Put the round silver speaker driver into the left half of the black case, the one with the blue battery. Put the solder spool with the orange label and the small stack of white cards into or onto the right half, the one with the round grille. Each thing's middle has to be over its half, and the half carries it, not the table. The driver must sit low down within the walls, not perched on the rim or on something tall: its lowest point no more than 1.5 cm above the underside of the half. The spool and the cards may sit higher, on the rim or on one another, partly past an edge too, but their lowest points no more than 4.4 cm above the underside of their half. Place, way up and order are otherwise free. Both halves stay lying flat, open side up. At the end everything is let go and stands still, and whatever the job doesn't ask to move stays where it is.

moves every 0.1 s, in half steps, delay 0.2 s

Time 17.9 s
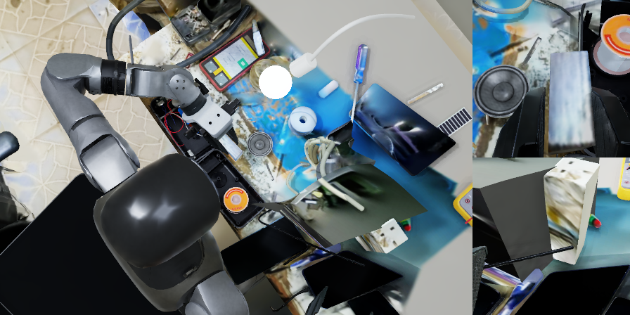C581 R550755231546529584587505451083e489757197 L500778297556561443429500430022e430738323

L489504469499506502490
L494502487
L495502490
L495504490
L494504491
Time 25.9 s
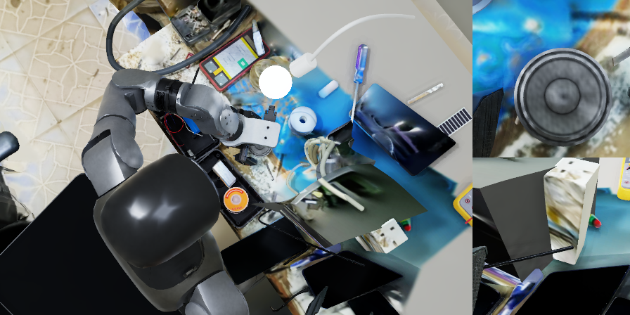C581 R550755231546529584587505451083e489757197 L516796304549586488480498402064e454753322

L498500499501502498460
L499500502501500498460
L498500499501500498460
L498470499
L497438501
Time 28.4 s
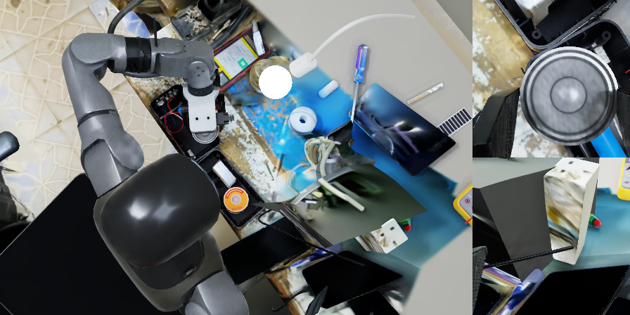C581 R550755231546529584587505451083e489757197 L485784309502585447400499496051e441731329

L494500501
hold
hold
hold
hold
hold
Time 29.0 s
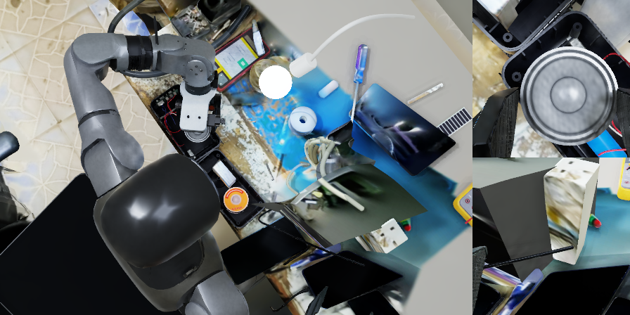C581 R550755231546529584587505451083e489757197 L483784309495585447400499508051e441731329

hold
L495514482500492500490
L491530463500484500490
L491540466500486500490
L496542483501494498490
L500536496
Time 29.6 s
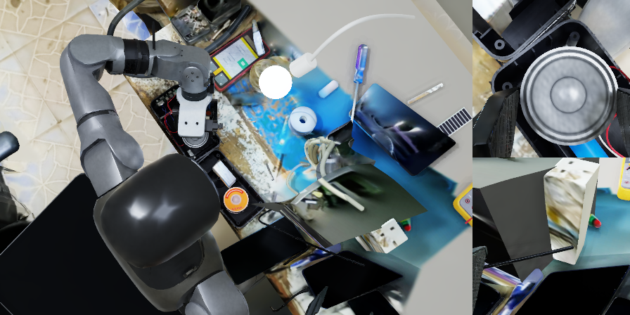C581 R550755231546529584587505451083e489757197 L481787306498585447400499503051e440731329

L499532497
L499520497
L499510497
L498506496499500502514
L498504496499500502506
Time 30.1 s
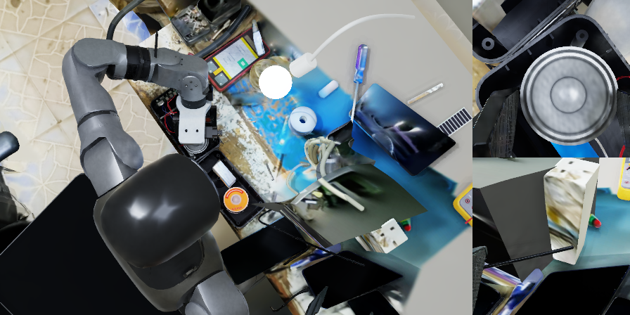C581 R550755231546529584587505451083e489757197 L481793305499585448400500501051e440734328

L498504496
L498504496
L498504496
L498504496
L498504496
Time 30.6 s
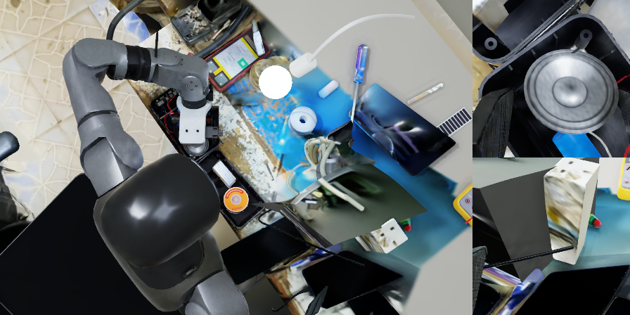C581 R550755231546529584587505451083e489757197 L482793305500585448400500501057e440734328

L498504496
L498504496
L498502496
L498502496
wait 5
L499466497
L499430497
L513400480
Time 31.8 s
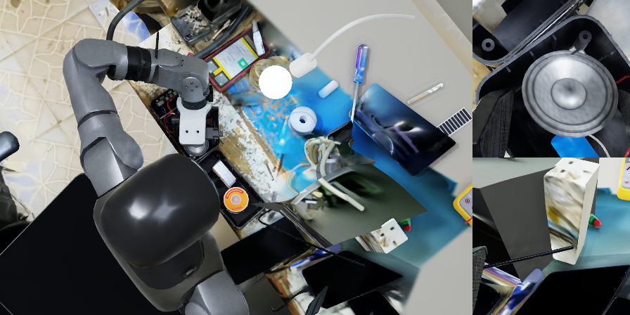C581 R550755231546529584587505451083e489757197 L481793305499586448400500501057e440734329

L532392461
L536408447
L533424445
L519456463
L508478484
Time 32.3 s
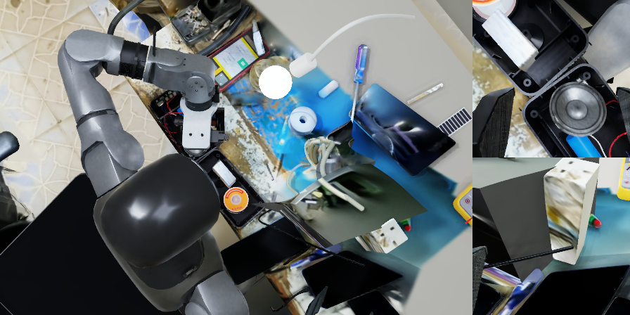C581 R550755231546529584587505451083e489757197 L485775299499586449400500502057e440727330

L503494499
L504494500
L504494500
L504494500
L506494502
L506494502
L503496502
L503496502
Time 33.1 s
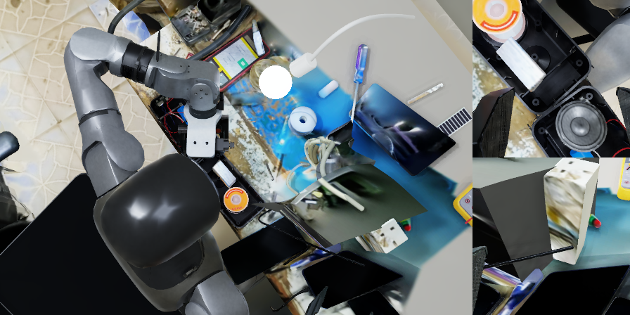C581 R550755231546529584587505451083e489757197 L487771295498585448400499502057e443726330

L503496502
L503496502
L503496502
L503496502
L503498502
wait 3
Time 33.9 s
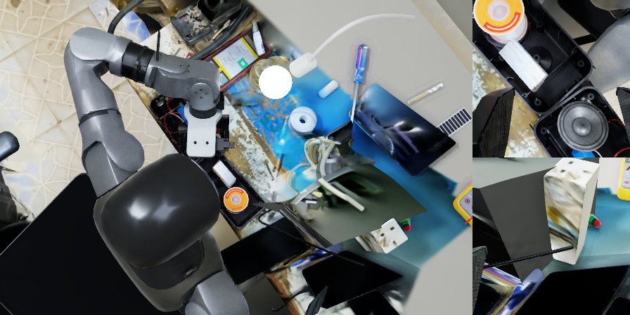C581 R550755231546529584587505451083e489757197 L487771295499585448400499501057e443726330

hold
hold
hold
hold
hold
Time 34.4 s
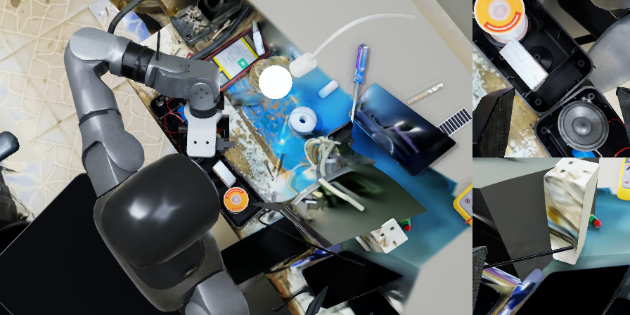C581 R550755231546529584587505451083e489757197 L487771295499585448400499501057e443726330

hold
hold
hold
hold
hold
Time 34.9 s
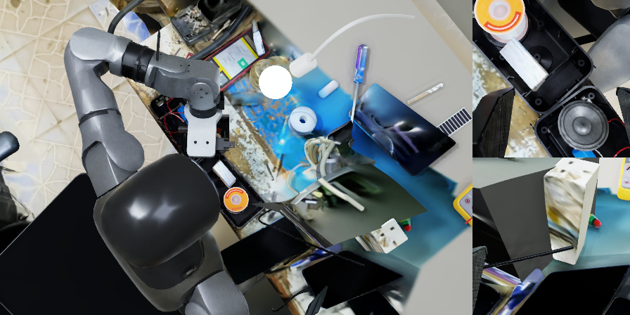C581 R550755231546529584587505451083e489757197 L487771295499585448400499501057e443726330

done
